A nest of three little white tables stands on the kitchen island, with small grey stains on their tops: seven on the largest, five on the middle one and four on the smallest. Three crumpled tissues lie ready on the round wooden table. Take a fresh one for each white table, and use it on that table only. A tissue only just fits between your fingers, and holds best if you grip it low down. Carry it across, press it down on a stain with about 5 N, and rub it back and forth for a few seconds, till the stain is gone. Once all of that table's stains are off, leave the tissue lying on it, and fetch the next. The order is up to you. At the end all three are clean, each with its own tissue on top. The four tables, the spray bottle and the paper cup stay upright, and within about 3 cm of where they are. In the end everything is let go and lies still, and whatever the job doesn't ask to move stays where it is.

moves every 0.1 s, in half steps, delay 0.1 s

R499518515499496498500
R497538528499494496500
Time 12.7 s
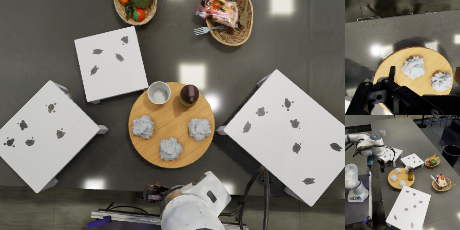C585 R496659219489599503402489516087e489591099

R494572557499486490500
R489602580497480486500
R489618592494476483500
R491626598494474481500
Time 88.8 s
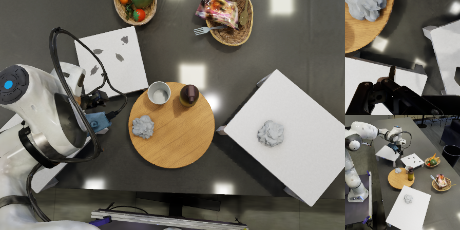C585 R440684271504600498408502461087e484579168

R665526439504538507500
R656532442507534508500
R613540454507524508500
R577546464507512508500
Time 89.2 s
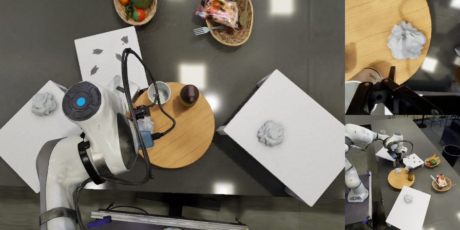C585 R467687264503600498402503479087e489577158

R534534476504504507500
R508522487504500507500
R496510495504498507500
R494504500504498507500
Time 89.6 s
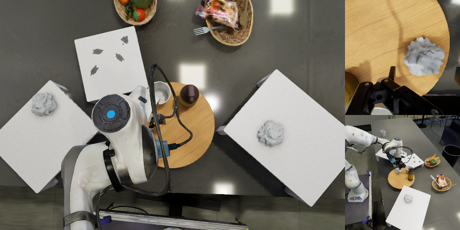C585 R472692261503600498402502482087e491576155

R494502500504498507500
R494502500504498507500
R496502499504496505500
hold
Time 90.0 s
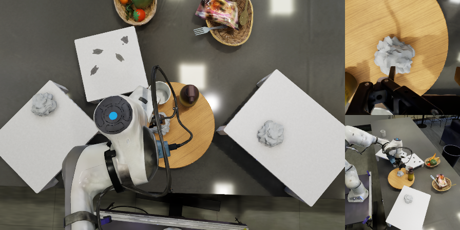C585 R471692261500600499402500481087e491576154

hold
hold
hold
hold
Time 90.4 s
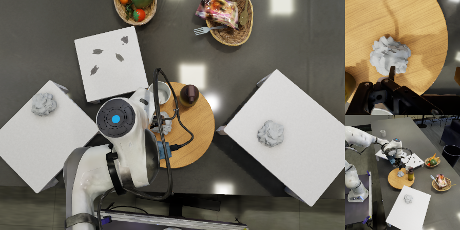C585 R471692261500600500402500480087e491576154

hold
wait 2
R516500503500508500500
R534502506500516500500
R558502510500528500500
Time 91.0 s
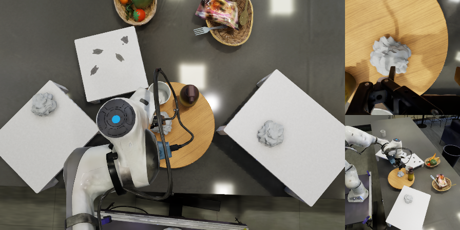C585 R472692261500600500402500482087e491576154

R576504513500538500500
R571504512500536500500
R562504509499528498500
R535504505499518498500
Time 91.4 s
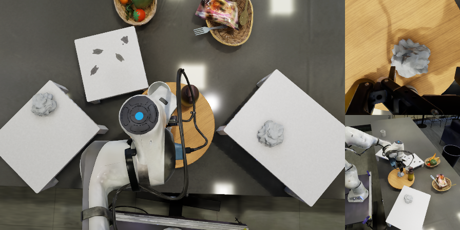C585 R483692262499600500400499497087e492576154

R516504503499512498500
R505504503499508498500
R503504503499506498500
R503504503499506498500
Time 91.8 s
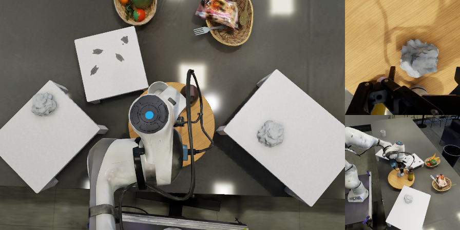C585 R485692263499600500400499499087e492576154

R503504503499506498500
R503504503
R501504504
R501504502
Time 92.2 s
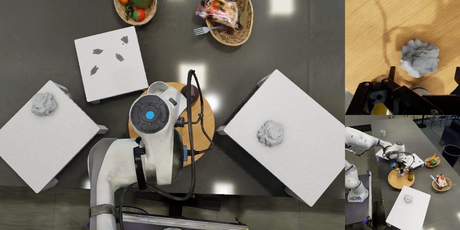C585 R485692263499600500400499502087e492576154

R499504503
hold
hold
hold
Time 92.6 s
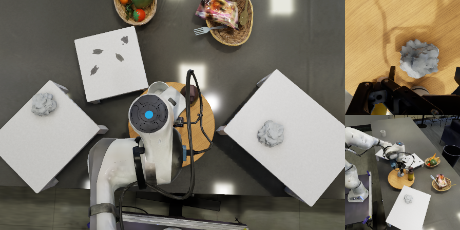C585 R485693263500600500400500502087e492576154

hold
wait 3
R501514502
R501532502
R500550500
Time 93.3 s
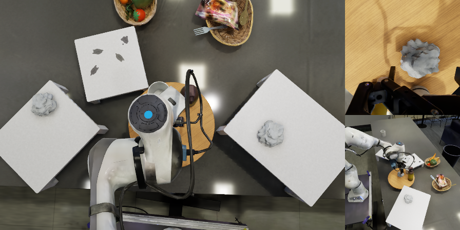C585 R485693263500600500400500502087e492576156

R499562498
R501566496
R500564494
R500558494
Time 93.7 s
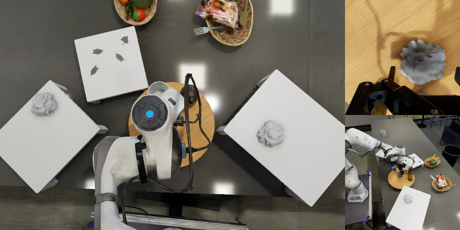C585 R485702264500600500400500502087e492577160

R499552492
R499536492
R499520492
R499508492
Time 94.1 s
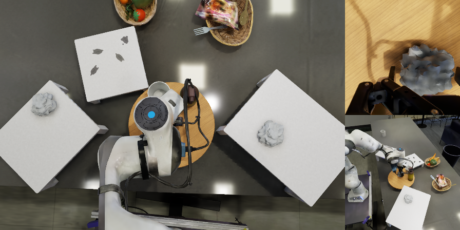C585 R485708264500600500400500502087e491578164

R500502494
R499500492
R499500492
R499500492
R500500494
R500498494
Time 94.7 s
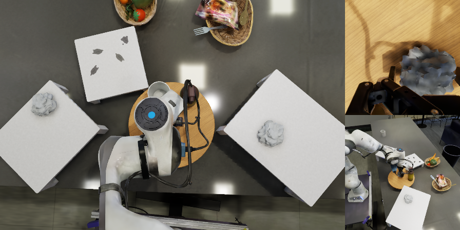C585 R485709263500600500400500502087e491578165

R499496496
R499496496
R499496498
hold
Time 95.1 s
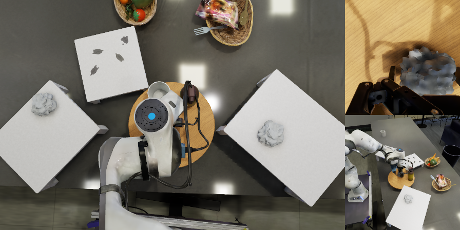C585 R485709263500600500400500502087e491578164

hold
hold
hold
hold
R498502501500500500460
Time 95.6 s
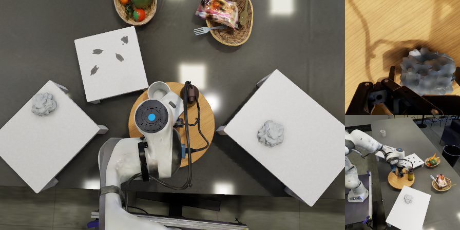C585 R485708263500600500400500502087e491577164

R498502501500500500460
R498502501500500500460
R498502501500500500460
R500502500500500500460
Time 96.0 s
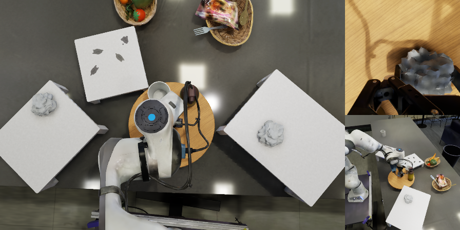C585 R485708263500600500400500502074e491577164

R500502500500500500460
R500476500
R500452500
R499402503498498501490
R500360500498494501490
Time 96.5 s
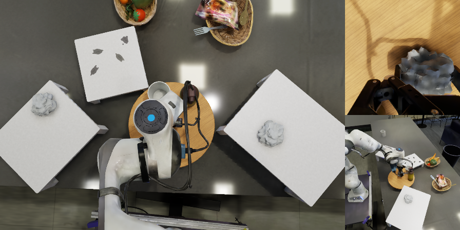C585 R485705263500600501400500502074e492577160

R496324508498490501490
R496306512498486501490
R486314534498484501490
R477330556496482499490
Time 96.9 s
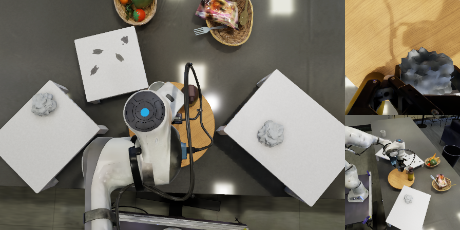C585 R484679265500600502400500498074e492576153

R459408598494482500490
R445482632494482500490
R437546658489482499490
R435582673487480500490
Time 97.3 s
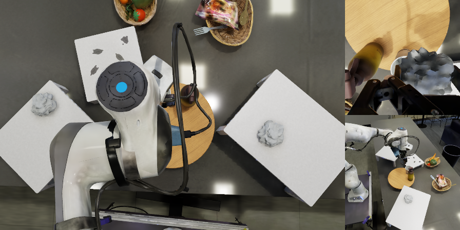C585 R477667278500600504400500490074e491578159

R435590686489480499490
R435584692493482498490
R435578692496482499490
R437572692497482499490
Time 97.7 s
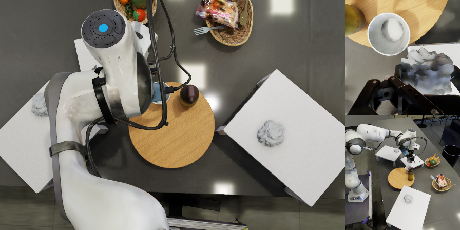C585 R466679302499600501402499482074e487586185

R439578685497480497490
R444584679494480496490
R450600660494484496490
R458612647495486497490
